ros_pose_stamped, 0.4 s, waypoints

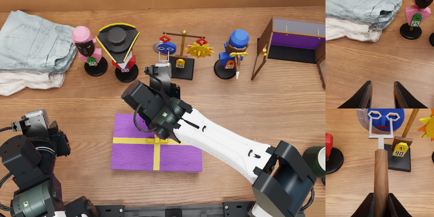R 357 23 175, 76 -9 -64, -4 -100 8, 14. L 234 321 205, 81 15 -57, 19 -98 1, 22. Camera 34 33 899, 33 -1 -94, -2 -100 0
right_pose: {position: {x: 0.3574, y: 0.0233, z: 0.1748}, orientation: {x: 0.906, y: -0.003, z: 0.420, w: 0.047}}
right_gripper: {position: 0.0137}
left_pose: {position: {x: 0.2340, y: 0.3208, z: 0.2049}, orientation: {x: -0.882, y: -0.087, z: -0.461, w: 0.041}}
left_gripper: {position: 0.0219}

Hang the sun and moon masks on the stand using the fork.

right_pose: {position: {x: 0.3412, y: 0.0207, z: 0.1701}, orientation: {x: 0.909, y: 0.008, z: 0.415, w: 0.049}}
right_gripper: {position: 0.0000}
left_pose: {position: {x: 0.2340, y: 0.3208, z: 0.2049}, orientation: {x: -0.882, y: -0.086, z: -0.462, w: 0.041}}
left_gripper: {position: 0.0218}
